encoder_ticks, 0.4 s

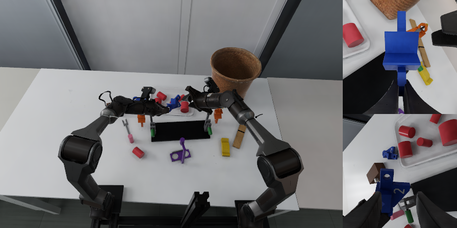R joints 26 97 -80 40 40 23, 404 -30 237, 44 61 -66, -19 -66 -73, 41. L joints -12 96 -64 -74 49 56, 375 63 200, 33 -79 -52, -52 -61 59, 8. Camera -141 24 937, 56 2 -83, 6 -100 2
2347,3150,1136,2500,2500,2306,41,1911,3143,1321,1210,2608,2681,8

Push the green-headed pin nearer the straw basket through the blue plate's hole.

2232,3088,1252,2575,2597,2054,36,1864,3194,1255,1289,2607,2726,0
